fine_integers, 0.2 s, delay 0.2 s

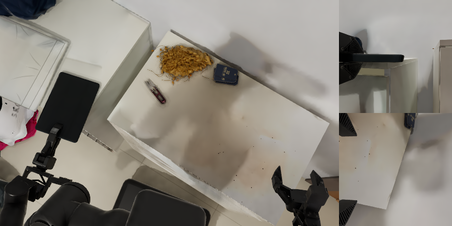R 377 -344 113, 79 19 -58, 25 -97 3, 103. L 204 499 -45, 100 6 0, 0 0 -100, 14. Camera 150 10 1200, 21 9 -97, 38 -93 0
37661,-34408,11281,-26904,-3630,-13960,10300,20438,49869,-4533,-12353,11685,-11651,1422

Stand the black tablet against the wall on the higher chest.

36264,-31682,11332,-26030,-7462,-15708,9694,20629,48886,-119,-12094,12097,-12074,0
